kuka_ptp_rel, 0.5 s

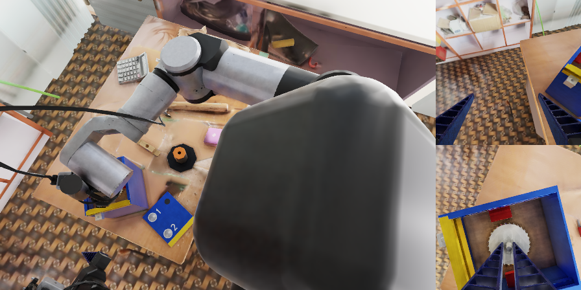R joints -86 -31 72 -83 -65 73 -35, 469 0 161, 35 12 -93, 32 -95 0, 16. L joints -8 19 2 -137 16 80 90, 444 223 227, 81 -12 -58, -23 -97 -12, 103. Camera 131 17 889, 9 -31 -95, -96 -29 0

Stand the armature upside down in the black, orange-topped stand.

R: PTP_REL {A1 -4.34, A2 -1.83, A3 -2.90, A4 -1.41, A5 -4.20, A6 4.46, A7 -0.62}
R: GRIP(0.0)
L: PTP_REL {A1 -1.35, A2 23.75, A3 -15.11, A4 -0.90, A5 -3.51, A6 -7.89, A7 31.44}
